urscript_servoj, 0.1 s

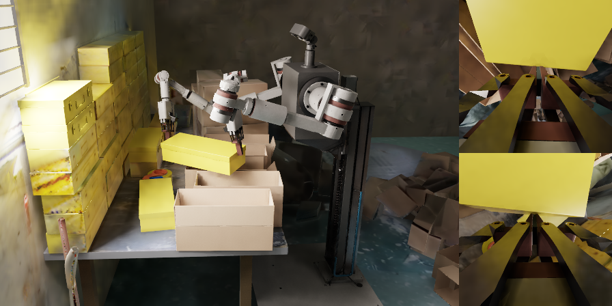R joints 161 -87 -98 -54 37 123 -129, 601 -169 273, -4 37 -93, 51 81 30, 0. L joints -18 86 2 -105 -117 83 -68, 294 51 294, -18 0 -98, -50 -86 9, 0. Camera 524 1775 922, -10 -93 -34, -99 11 0
servoj([2.8184, -1.5154, -1.7061, -0.9495, 0.6408, 2.1418, -2.2582]) # right
rq_move(255) # right
servoj([-0.3066, 1.5073, 0.0411, -1.8319, -2.0440, 1.4432, -1.1934]) # left
rq_move(255) # left

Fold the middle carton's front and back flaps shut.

servoj([2.8118, -1.5506, -1.7086, -0.9684, 0.6341, 2.2066, -2.3495]) # right
servoj([-0.3336, 1.5779, 0.0235, -1.8835, -2.0587, 1.3611, -1.4341]) # left
